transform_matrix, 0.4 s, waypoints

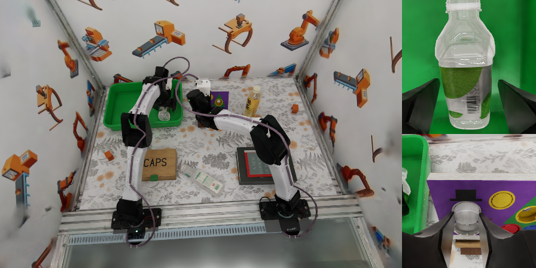R 487 11 141, 93 -1 -37, -3 -100 -3, 31. L 542 199 39, 38 -3 -93, -15 -99 -4, 81. Camera -193 27 950, 52 -1 -85, -5 -100 -2
right matrix: 0.372 -0.029 0.928 0.487 -0.043 -0.999 -0.014 0.011 0.927 -0.035 -0.373 0.141; gripper: 0.031
left matrix: 0.913 -0.154 0.378 0.542 -0.156 -0.987 -0.025 0.199 0.377 -0.036 -0.926 0.039; gripper: 0.081

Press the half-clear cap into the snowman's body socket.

right matrix: 0.380 -0.052 0.923 0.482 -0.001 -0.998 -0.056 0.013 0.925 0.021 -0.380 0.129; gripper: 0.027
left gripper: 0.082
